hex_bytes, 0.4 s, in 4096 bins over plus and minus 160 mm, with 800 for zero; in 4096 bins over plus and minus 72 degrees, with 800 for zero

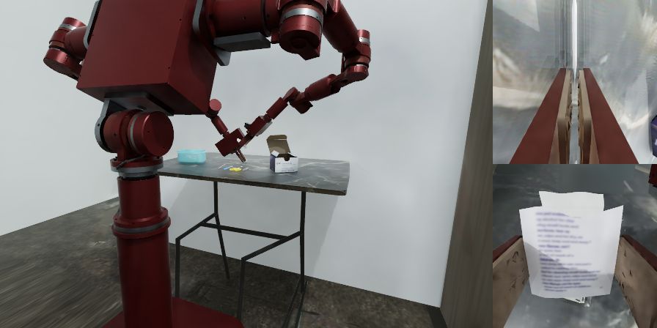R -11 112 1113, -67 71 19, 27 0 96, 45. L -16 209 1254, 57 82 -7, 80 -57 -19, 3. Camera 232, 0 18 98, 100 0 0

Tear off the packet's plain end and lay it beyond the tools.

8008008008008008008B47F4800812801807807CF3
